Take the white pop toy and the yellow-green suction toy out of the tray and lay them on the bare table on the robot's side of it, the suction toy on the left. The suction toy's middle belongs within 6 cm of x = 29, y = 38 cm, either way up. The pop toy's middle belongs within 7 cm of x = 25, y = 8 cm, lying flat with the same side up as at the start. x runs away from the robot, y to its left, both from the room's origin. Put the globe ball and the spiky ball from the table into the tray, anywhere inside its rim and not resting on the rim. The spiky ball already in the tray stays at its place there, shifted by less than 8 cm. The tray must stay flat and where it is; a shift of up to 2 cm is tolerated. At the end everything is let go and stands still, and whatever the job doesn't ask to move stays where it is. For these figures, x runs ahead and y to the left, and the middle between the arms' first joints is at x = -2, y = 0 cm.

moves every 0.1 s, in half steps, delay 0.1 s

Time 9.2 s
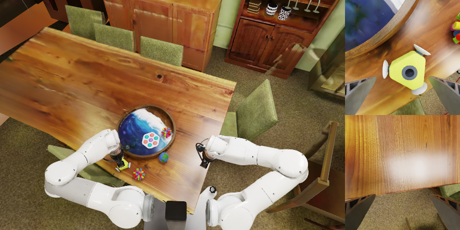C558 R554801361496598517548487587082e616689311 L419815364500600500539500408081e394699303

hold
L516498495500510500500e500498500
L557490481502534500500e504486504
L608478460502562500500e513470511
L632472432500580500500e517460515
L629474410498582500500e519458515
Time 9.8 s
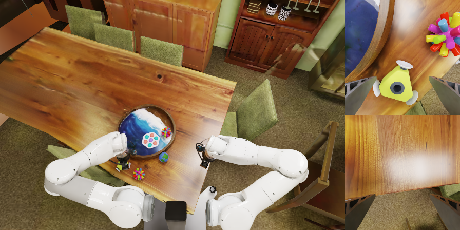C558 R554801361496598517548487587082e616689311 L433813358500600501510501401081e395696304

L603478408498572500500e519462511
L564484432498548498500e512474505
L524494469498520500500e504488500
L502498494
L500500500
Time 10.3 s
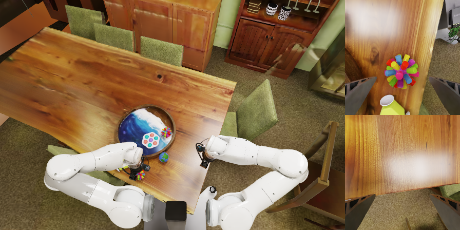C558 R554801361496598517548487587082e616689311 L451809343500600499468499405081e399690307

hold
hold
L494508504
L488518507
L490524505
L494526502
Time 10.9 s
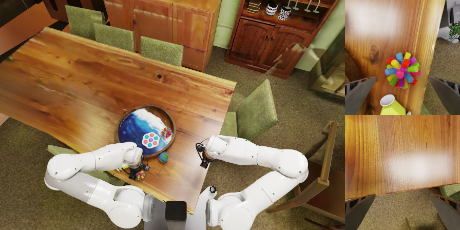C558 R554801361496598517548487587082e616689311 L450811344500600500467500405081e399690308

L498526502
L498526502
L500526502
L500528502
L500526502
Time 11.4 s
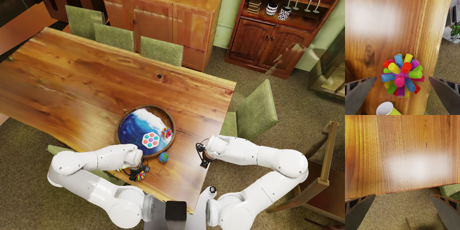C558 R554801361496598517548487587082e616689311 L449818344500600500467499405081e400693311

L498526500
L498522502
L498518502
L500516502
L500516502
